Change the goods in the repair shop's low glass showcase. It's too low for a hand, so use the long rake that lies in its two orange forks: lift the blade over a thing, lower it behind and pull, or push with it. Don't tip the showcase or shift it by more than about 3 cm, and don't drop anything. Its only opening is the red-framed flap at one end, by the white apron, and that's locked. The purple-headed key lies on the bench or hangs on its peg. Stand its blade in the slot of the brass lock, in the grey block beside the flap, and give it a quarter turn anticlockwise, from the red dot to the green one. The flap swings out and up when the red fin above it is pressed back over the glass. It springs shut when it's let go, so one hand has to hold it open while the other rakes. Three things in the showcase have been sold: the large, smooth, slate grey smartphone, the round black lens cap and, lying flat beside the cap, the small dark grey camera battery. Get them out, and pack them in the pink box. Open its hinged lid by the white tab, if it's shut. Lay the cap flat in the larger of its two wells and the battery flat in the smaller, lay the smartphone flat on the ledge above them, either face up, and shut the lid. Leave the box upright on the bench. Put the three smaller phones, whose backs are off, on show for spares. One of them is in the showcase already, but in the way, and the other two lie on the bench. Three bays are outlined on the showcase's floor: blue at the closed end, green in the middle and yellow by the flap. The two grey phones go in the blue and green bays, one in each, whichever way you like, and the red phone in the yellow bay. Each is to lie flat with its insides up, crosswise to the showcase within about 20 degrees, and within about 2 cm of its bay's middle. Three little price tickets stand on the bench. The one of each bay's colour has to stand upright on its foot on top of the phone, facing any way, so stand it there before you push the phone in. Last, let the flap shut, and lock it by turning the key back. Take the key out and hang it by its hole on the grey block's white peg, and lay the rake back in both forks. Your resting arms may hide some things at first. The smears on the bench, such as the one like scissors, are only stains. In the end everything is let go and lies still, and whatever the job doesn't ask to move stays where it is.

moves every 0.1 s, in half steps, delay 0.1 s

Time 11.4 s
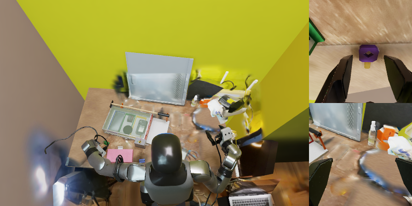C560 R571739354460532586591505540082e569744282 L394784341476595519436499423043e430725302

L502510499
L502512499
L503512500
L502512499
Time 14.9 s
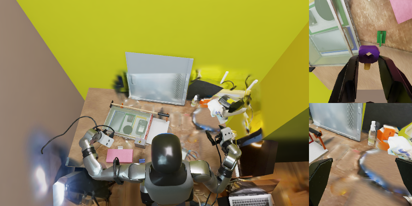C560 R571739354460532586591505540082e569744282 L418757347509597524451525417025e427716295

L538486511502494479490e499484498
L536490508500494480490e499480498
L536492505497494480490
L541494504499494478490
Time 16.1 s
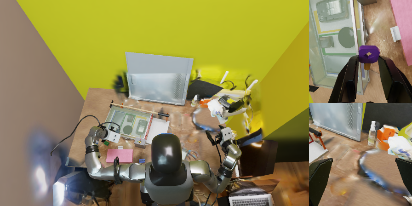C560 R571739354460532586591505540082e569744282 L435756348537591517467530410025e427714296

L538494501491496474490
L538494501491496474490
L533494500492496479490
L533494498492496479490e500496507
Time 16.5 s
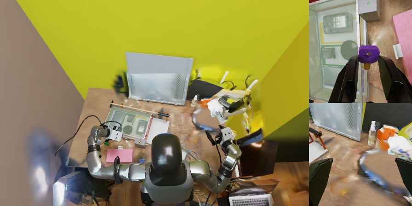C560 R571739354460532586591505540082e569744282 L441756347548587513473528408025e427715298

L537492500490498477490e500496507
L539492498488498474490
L530492500492498479490
L529494498490496477490
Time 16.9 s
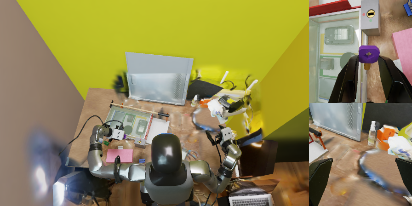C560 R571739354460532586591505540082e569744282 L447756347558581507477525406025e427716299

L532492499490498477490
L537490500488498474490
L526492501491498482490
L527492500490498480490e502498509
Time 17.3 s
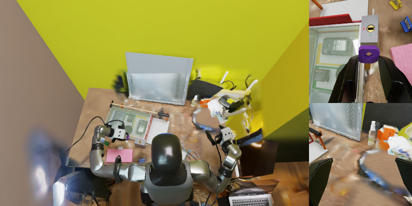C560 R571739354460532586591505540082e569744282 L452756346567574502481520404025e428718300

L530492497489500476490e503498510
L535492496487498472490
L523494498492498479490
L522492499491500482490
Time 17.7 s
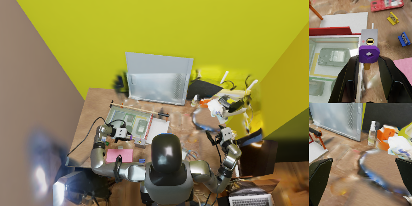C560 R571739354460532586591505540082e569744282 L457756345576565496482515403025e428719302

L524490502493500480490
L526490501490500480490
L523490500490500480490
L514490502495498486490
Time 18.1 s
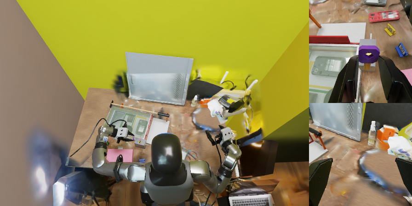C560 R571739354460532586591505540082e569744282 L460756344581558492483510402025e429721303

L512492503495498486490e500494507
L514492502495500486490e502492509
L518494501495500484490
L517496500494498485490
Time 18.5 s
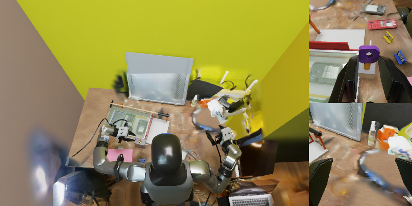C560 R571739354460532586591505540082e569744282 L463755344585551488483506402025e429721305

L516492501496498485490
L514492502496500488490
L510492503496500488490
L510494503496500488490
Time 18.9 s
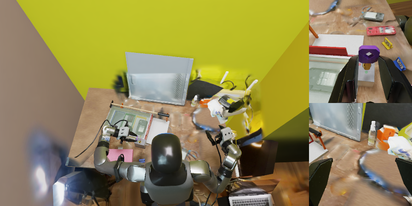C560 R571739354460532586591505540082e569744282 L466755343588545486483503402025e430723305

L510494503497498490490
L511494504497498490490e502498509
L512496503496500488490e502496509
L511496504498500487490
